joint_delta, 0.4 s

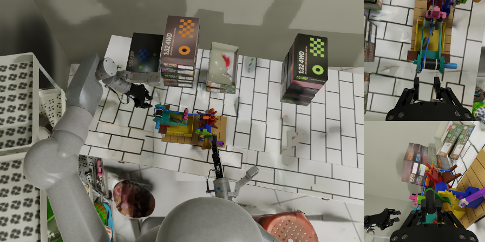R joints -8 30 -49 -115 84 -44 -14, 418 -82 145, 99 13 -5, -1 -25 -97, 15. L joints -103 26 125 -45 -62 4 -76, 566 173 211, 1 -51 -86, -100 -1 0, 25. Camera 68 54 1236, 38 -1 -93, 2 -100 2

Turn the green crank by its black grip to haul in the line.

R481510514547555502581488 L500500500500500500500501
